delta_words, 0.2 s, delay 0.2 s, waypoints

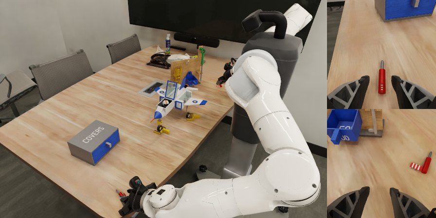R 377 659 1272, -38 73 57, 87 8 49, 30. L -133 696 467, -59 58 57, 70 0 72, 30. Camera 744, 0 56 83, 100 0 0

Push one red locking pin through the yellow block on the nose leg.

R right 20 away 50 tipnear 1 cw 7 tipright 1 open 1 L right 0 open 1
